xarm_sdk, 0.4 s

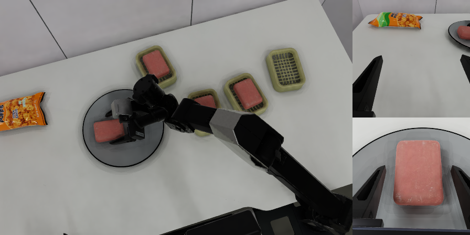R 377 151 36, 6 89 -45, 100 -8 -3, 78. L 125 347 116, 100 2 -3, 2 -100 3, 96. Camera 75 59 905, 31 -9 -95, -28 -96 0
right.set_servo_cartesian([376.7, 151.2, 35.6, -175.8, -63.1, 81.7])
right.set_gripper_position(689)
left.set_servo_cartesian([124.6, 346.6, 116.1, 136.6, -87.8, 44.6])
left.set_gripper_position(850)

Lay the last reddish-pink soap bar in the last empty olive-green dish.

right.set_servo_cartesian([374.2, 154.0, 24.6, -174.5, -62.7, 80.8])
right.set_gripper_position(334)
